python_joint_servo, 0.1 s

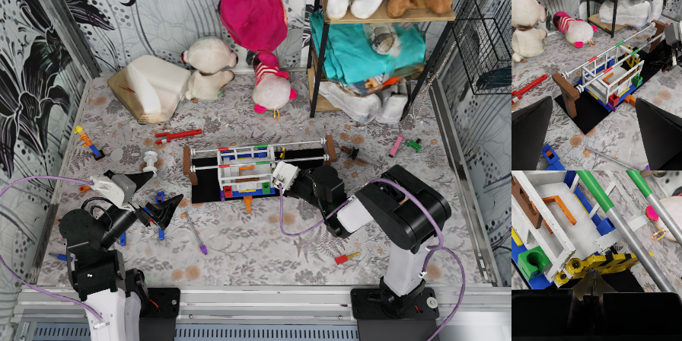R joints 35 106 27 65 -13 -32, 338 -45 62, 65 72 -23, 73 -50 47, 0. L joints 17 16 16 2 56 -3, 213 222 233, 78 -62 2, -62 -78 0, 89. Camera -157 -10 963, 49 3 -87, 1 -100 -3
right.servo_j([0.607, 1.848, 0.468, 1.139, -0.220, -0.555])
right.gripper.move(0.000)
left.servo_j([0.290, 0.280, 0.279, 0.038, 0.973, -0.058])
left.gripper.move(0.089)

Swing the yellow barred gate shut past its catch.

right.servo_j([0.603, 1.842, 0.487, 1.159, -0.251, -0.561])
left.gripper.move(0.090)
